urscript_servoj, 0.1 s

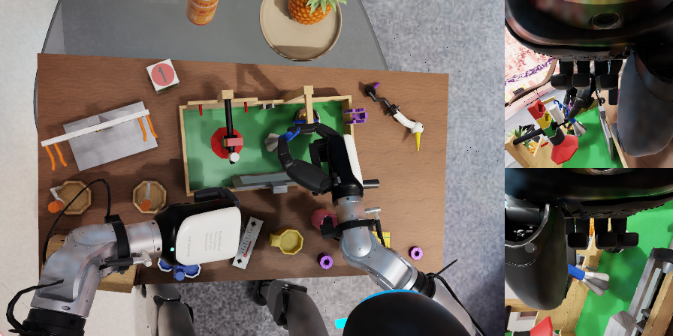R joints -51 -53 35 -19 38 30 -42, 342 -11 257, 45 74 -50, -75 62 23, 13, tips -30 -81 202, -27 -111 211, -11 -72 124, 12 -75 124, 33 -86 130. L joints -40 84 -13 -3 80 -42 54, 209 115 314, 18 -36 -92, -14 -93 34, 32, tips 3 78 200, 4 127 207, 10 76 122, 32 81 120, 54 87 122. Camera 314 189 1016, -4 -18 -98, 3 -98 18
servoj([-0.8923, -0.9239, 0.6175, -0.3276, 0.6662, 0.5205, -0.7408]) # right
rq_move(222) # right
set_thumb([-0.030, -0.081, 0.202]) # right
set_index([-0.027, -0.111, 0.211]) # right
set_middle([-0.011, -0.072, 0.124]) # right
set_ring([0.012, -0.075, 0.124]) # right
set_little([0.033, -0.086, 0.130]) # right
servoj([-0.7021, 1.4650, -0.2336, -0.0518, 1.3994, -0.7342, 0.9447]) # left
rq_move(176) # left
set_thumb([0.003, 0.078, 0.200]) # left
set_index([0.004, 0.127, 0.207]) # left
set_middle([0.010, 0.076, 0.122]) # left
set_ring([0.032, 0.081, 0.120]) # left
set_little([0.054, 0.087, 0.122]) # left

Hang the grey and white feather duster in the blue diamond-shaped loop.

rq_move(255) # right
set_thumb([-0.030, -0.080, 0.202]) # right
set_index([-0.027, -0.110, 0.211]) # right
servoj([-0.7058, 1.4673, -0.2316, -0.0490, 1.3937, -0.7378, 0.9409]) # left
rq_move(183) # left
set_thumb([0.003, 0.079, 0.199]) # left
